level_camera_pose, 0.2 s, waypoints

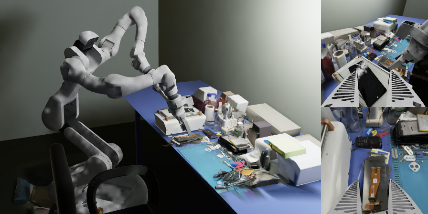R 151 784 1731, 34 93 14, 35 1 -94, 78. L 88 654 1899, 66 65 -38, -50 0 -87, 85. Camera 841, 0 34 94, 100 0 0
R538696683534593514535501406078 L522664725566565462450500413085

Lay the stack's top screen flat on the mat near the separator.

R540694682535593513534500406079 L522663725566564462450500413086
